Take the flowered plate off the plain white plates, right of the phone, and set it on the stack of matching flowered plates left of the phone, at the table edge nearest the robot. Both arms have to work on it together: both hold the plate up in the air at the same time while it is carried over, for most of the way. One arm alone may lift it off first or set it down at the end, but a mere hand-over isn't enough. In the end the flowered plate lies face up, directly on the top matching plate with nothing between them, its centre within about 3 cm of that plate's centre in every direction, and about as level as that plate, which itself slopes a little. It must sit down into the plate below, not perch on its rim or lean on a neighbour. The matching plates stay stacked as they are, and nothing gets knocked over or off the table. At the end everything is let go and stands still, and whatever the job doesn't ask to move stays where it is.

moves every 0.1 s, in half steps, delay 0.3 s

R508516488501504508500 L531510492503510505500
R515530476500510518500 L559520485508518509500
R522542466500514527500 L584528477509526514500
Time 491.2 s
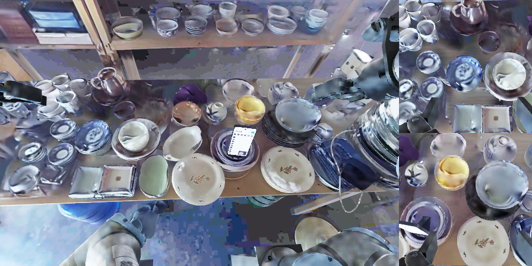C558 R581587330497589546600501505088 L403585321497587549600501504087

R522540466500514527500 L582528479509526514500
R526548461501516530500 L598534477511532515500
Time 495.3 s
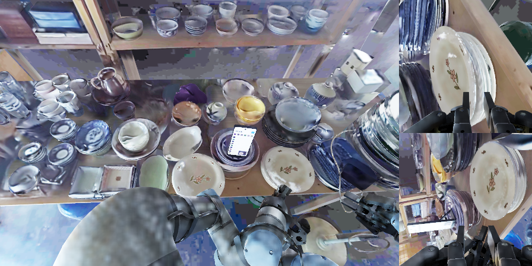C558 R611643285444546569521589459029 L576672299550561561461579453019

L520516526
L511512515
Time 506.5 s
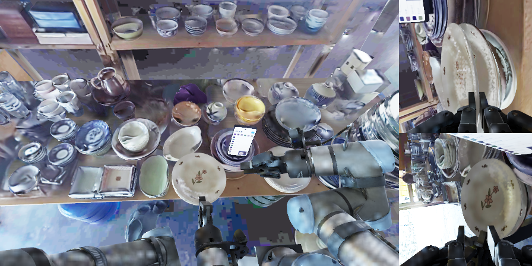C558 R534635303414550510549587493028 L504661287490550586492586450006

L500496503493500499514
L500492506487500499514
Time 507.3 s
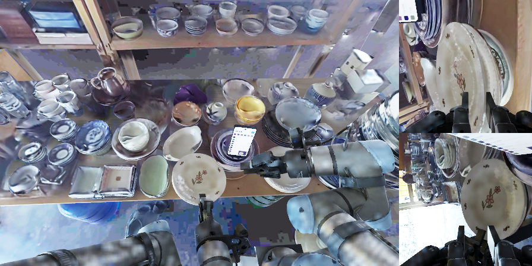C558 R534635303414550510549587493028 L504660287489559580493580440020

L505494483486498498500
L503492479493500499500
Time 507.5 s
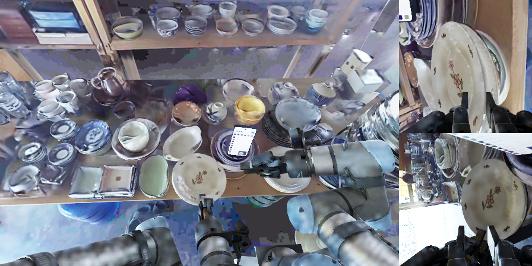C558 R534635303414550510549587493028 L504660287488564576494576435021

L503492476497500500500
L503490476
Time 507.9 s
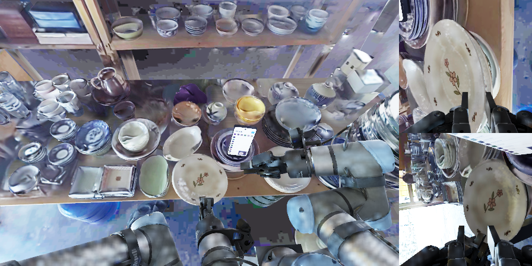C558 R534635303414550510549587493028 L504659283488571570495570429021

L505460464498500499512
L505442461498500499512
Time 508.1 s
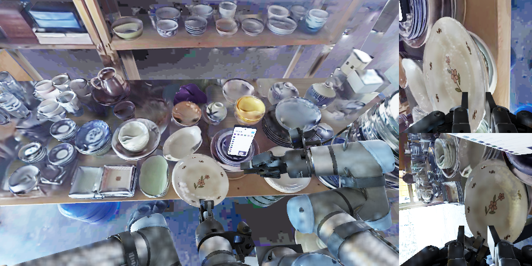C558 R534635303414550510549587493028 L505659282488571569495569428021

L505442464501500498518
L502452473500500500507
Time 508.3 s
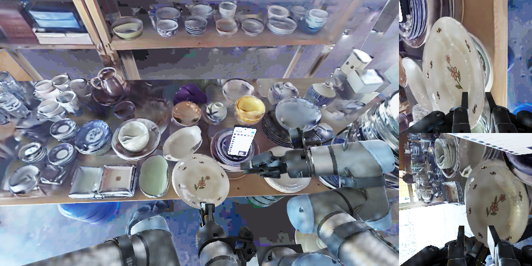C558 R534635303414550510549587493028 L505657279488571569495569428021

L503476484500500500506
L501488493
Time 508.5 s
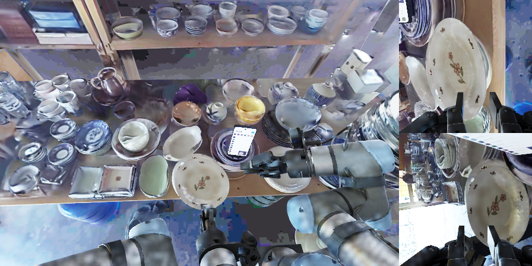C558 R534635303414550510549587493028 L505650275488572569495569427033

hold
hold
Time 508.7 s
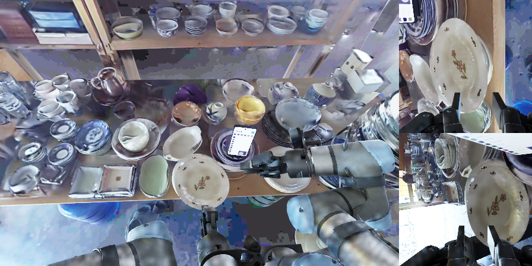C558 R534635303414550510549587493028 L505647273488572569495569428039

hold
L513510503506500500480
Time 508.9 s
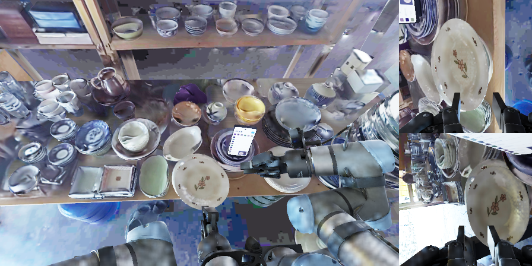C558 R534635303414550510549587493028 L505647273488572569495569427039

L523522507513502501480
L541538514523504501461
L546546517527504502476
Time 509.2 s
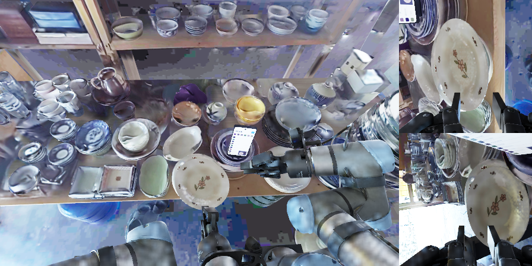C558 R534635303414550510549587493028 L506647273488571569495569428039

L555554519531504504481
L555554519531504504500
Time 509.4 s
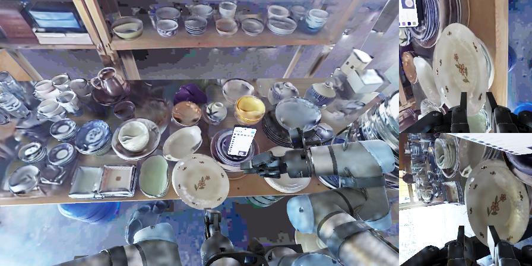C558 R534635303414550510549587493028 L509650274488567574494573432018

L544544523527504502500
L530536524520504502500
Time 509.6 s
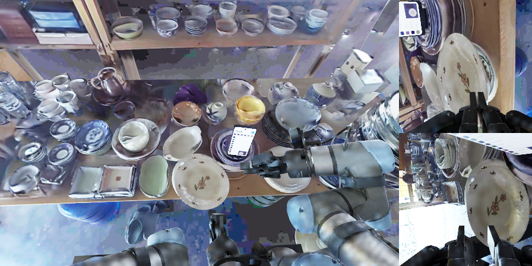C558 R534635303414550510549587493028 L513654276489561578493578438002

L510522522510502501500
L498516520
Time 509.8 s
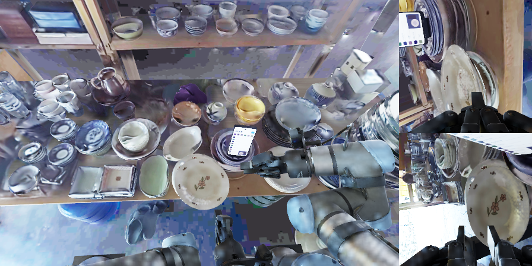C558 R534635303414550510549587493028 L517659278489553584492584446000

L491508519
L490512518
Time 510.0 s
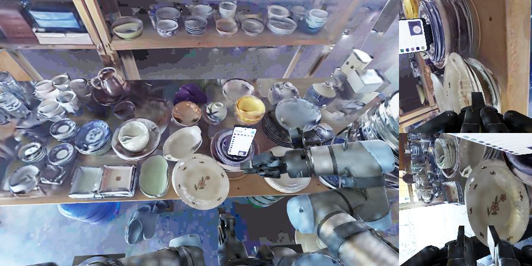C558 R534635303414550510549587493028 L520662280490548587490587451000

L491510516
L490512515
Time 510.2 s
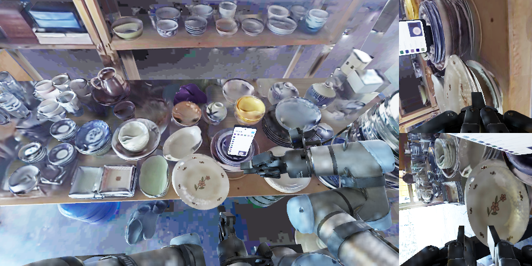C558 R534635303414550510549587493028 L519663282490548587491587452000

L491510513
L492512512
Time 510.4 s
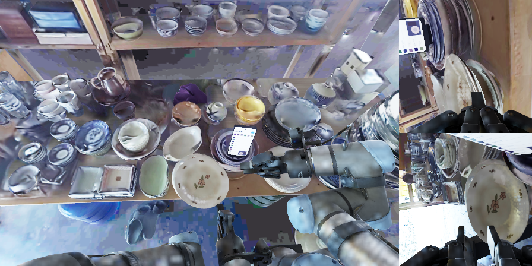C558 R534635303414550510549587493028 L519664283490548587491587452000

L495508509
L497504503
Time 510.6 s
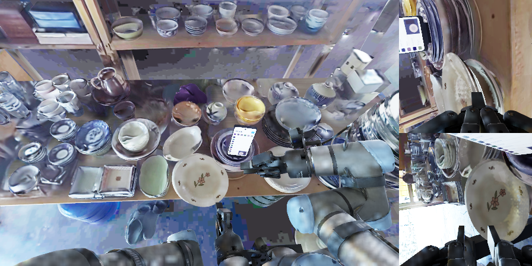C558 R534635303414550510549587493028 L518664284490548587491587452000

hold
hold
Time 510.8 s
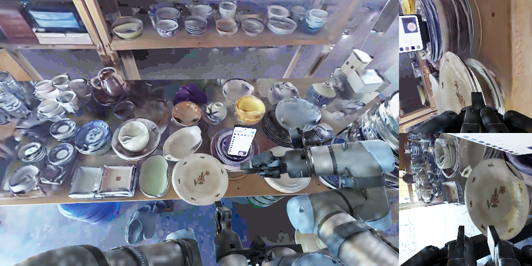C558 R534635303414550510549587493028 L518665285490548587491587452000

hold
hold
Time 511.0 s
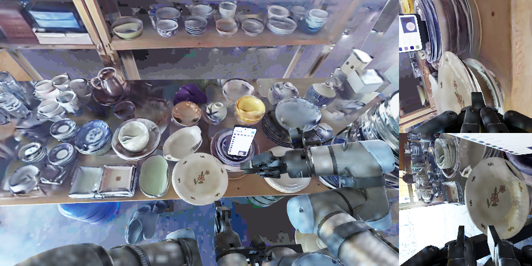C558 R534635303414550510549587493028 L517665285490548587491587451000

R499518502499500502486 L499490486
R497536503499500502486 L498480472
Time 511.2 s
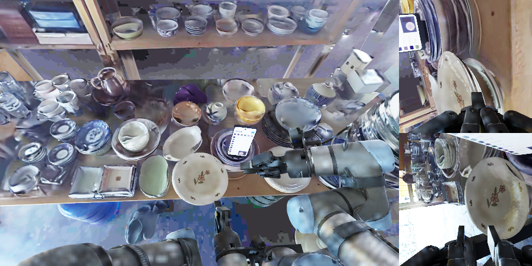C558 R534635303414550510549587493028 L517665285490548587491587451000

R496568505497500503473 L482462460500500500519
R495584506497500503485 L465452458500500500519
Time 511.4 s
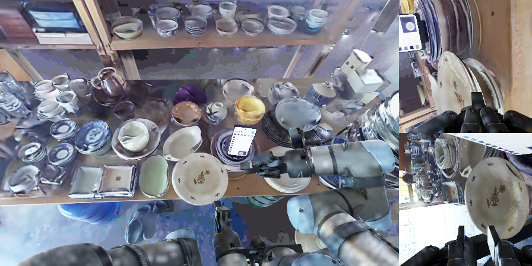C558 R534635303414550510549587493028 L517665285490548587491587451000

R492604506496500505487 L460454467500500500530
R491608508 L467462474500500500518
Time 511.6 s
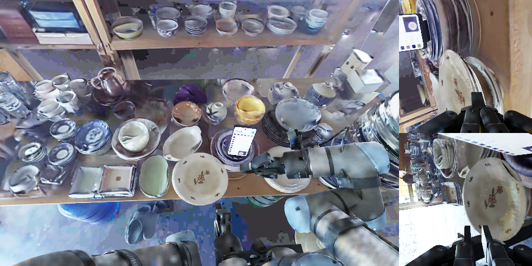C558 R534640304414549510549587493014 L517662281490548587490587451000

R492602506495500503500 L482482487500500500511
R490592505 L491490495
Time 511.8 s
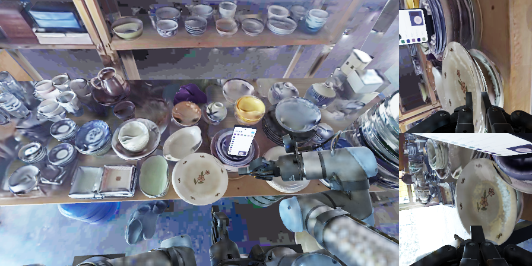C558 R533648305413548509548588492000 L513658278490548587490587451019

R485560502
R477536502
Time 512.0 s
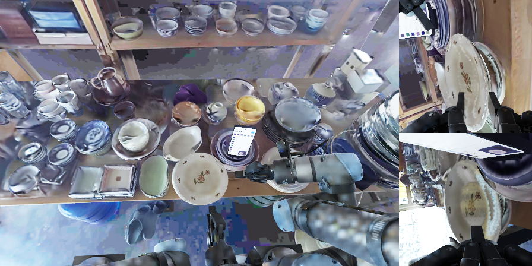C558 R533656305413548509547588491000 L511656277490548587490587451030

R476512500
R479508497
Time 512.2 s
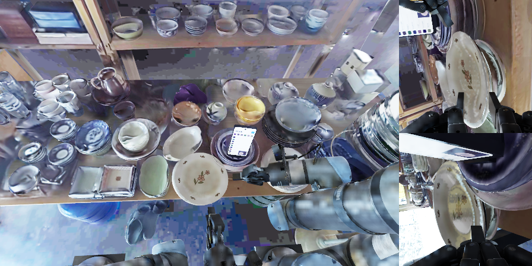C558 R532664306412547509546588490000 L510655276490548587490587451030

R483504495
R484504494
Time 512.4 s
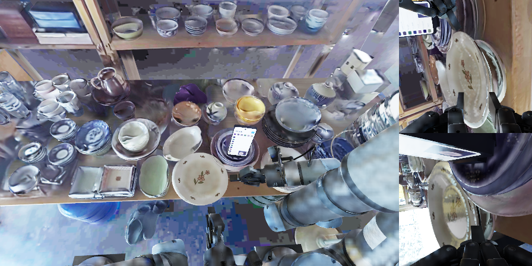C558 R529666306412547508546588490000 L510655276490548587490587451030

R490502496
R494502498
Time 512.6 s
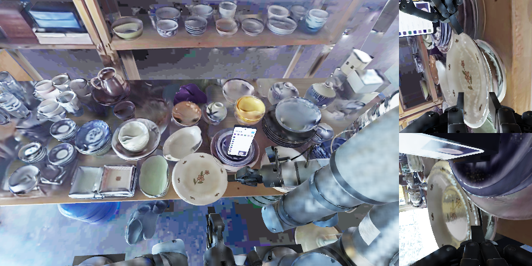C558 R528666306412547508546588490000 L510655276490548587490587451030

hold
hold
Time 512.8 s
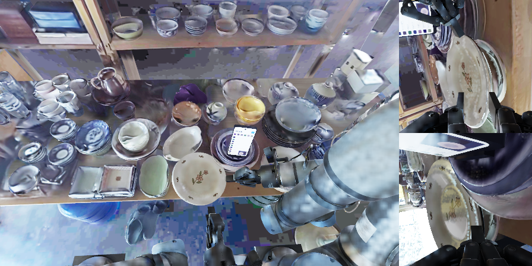C558 R526667306412547508546588490000 L510655276490548587490587451030

hold
hold
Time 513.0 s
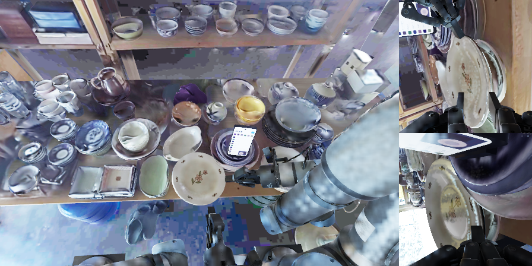C558 R526667306412547508546588490000 L510655276490548587490587451030

R511492496
R521482494
R529456491502500501514
R529442491502500501510
R526430491502500501521
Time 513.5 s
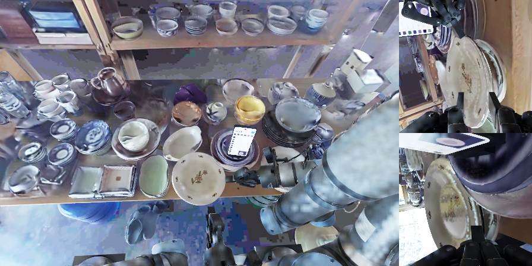C558 R528666305412547508546588490000 L510655276490548587490587451030

R525430493500500500510
R518442495500500500517
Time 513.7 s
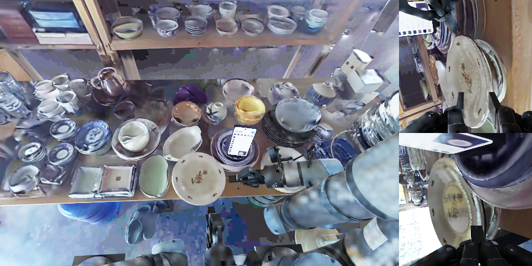C558 R530661304412547508546588490013 L510655276490548587490587451030

R514454496500500500506
R507478498500500500505
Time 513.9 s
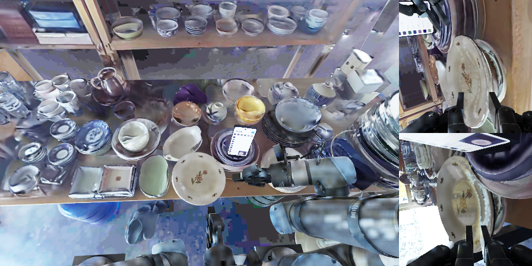C558 R532657303412547508546588490017 L510655276490548587490587451030

R503488500
hold
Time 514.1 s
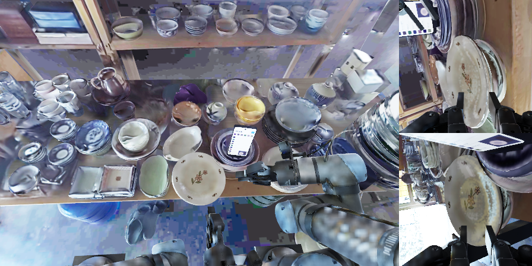C558 R534651303412547508546588489028 L510655276490548587490587451030

hold
hold
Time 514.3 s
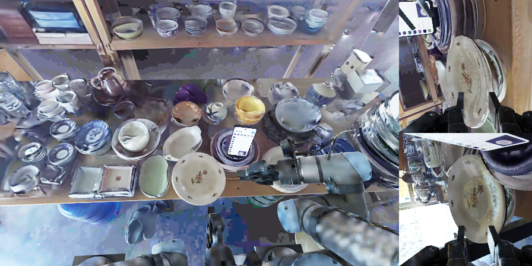C558 R534649303412547508546588489028 L510655276490548587490587451030

hold
hold
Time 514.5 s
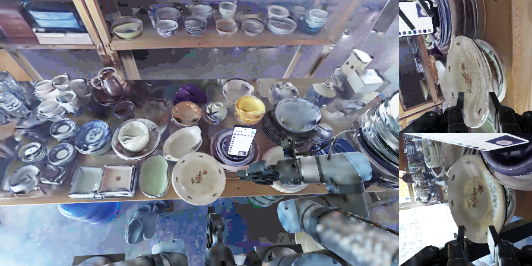C558 R534649303412547508546588489028 L510655276490548587490587451030

hold
hold
